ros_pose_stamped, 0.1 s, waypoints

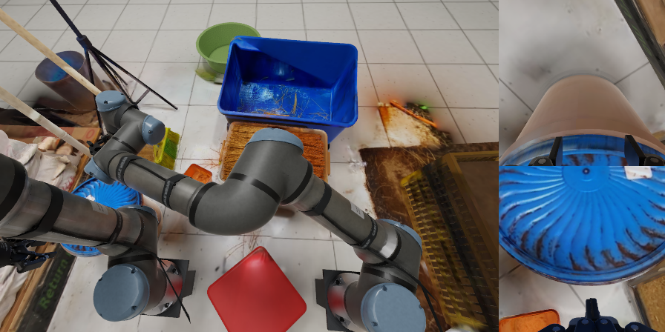R 375 487 307, -29 21 -93, 58 82 0, 0. L 84 690 301, 22 -16 -96, 57 82 -1, 60. Camera 71 -3 1015, 44 5 -89, 6 -100 -3
right_pose: {position: {x: 0.3745, y: 0.4873, z: 0.3074}, orientation: {x: -0.298, y: -0.937, z: -0.058, w: 0.175}}
right_gripper: {position: 0.0000}
left_pose: {position: {x: 0.0841, y: 0.6904, z: 0.3008}, orientation: {x: 0.296, y: 0.945, z: -0.044, w: 0.130}}
left_gripper: {position: 0.0603}

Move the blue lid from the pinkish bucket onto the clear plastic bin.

right_pose: {position: {x: 0.3727, y: 0.4870, z: 0.2912}, orientation: {x: -0.298, y: -0.937, z: -0.055, w: 0.173}}
left_pose: {position: {x: 0.0861, y: 0.6889, z: 0.2866}, orientation: {x: 0.297, y: 0.945, z: -0.044, w: 0.134}}
left_gripper: {position: 0.0598}
